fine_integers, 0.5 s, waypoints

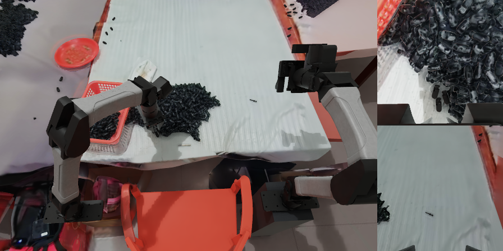R 339 -390 225, 76 -1 -65, -2 -100 -1, 74. L 291 97 55, 21 8 -97, 42 -91 1, 19. Camera -183 -11 845, 52 -3 -85, -5 -100 0
33950,-38986,22549,-28522,365,-13152,7400,29099,9693,5485,-30137,-6654,-3439,1936

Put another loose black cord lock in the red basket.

33947,-38986,22543,-28531,365,-13134,7400,29045,9943,4540,-29949,-6758,-3402,2018
